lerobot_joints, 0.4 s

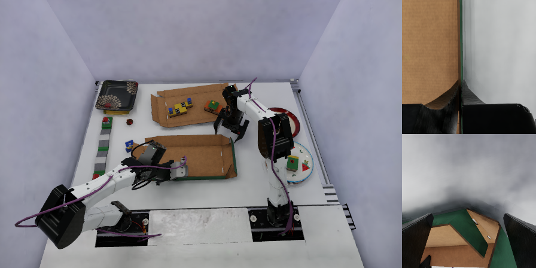R joints 19 127 103 -64 -6 44, 374 -138 42, 0 10 -100, -44 -90 -8, 92. L joints -38 69 32 -24 26 47, 169 109 45, 8 -63 -77, -100 -1 -10, 3. Camera -158 4 953, 51 -2 -86, -3 -100 1
{"right_j1.pos": 18.6, "right_j2.pos": 127.1, "right_j3.pos": 102.9, "right_j4.pos": -64.3, "right_j5.pos": -5.6, "right_j6.pos": 44.3, "right_grip.pos": 100, "left_j1.pos": -38.3, "left_j2.pos": 68.5, "left_j3.pos": 32.5, "left_j4.pos": -24.1, "left_j5.pos": 26.4, "left_j6.pos": 46.7, "left_grip.pos": 3}

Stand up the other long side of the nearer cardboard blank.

{"right_j1.pos": 18.3, "right_j2.pos": 121.2, "right_j3.pos": 92.2, "right_j4.pos": -59.3, "right_j5.pos": -9.7, "right_j6.pos": 41.4, "right_grip.pos": 100, "left_j1.pos": -38.3, "left_j2.pos": 68.5, "left_j3.pos": 32.5, "left_j4.pos": -24.1, "left_j5.pos": 26.4, "left_j6.pos": 46.7, "left_grip.pos": 0}
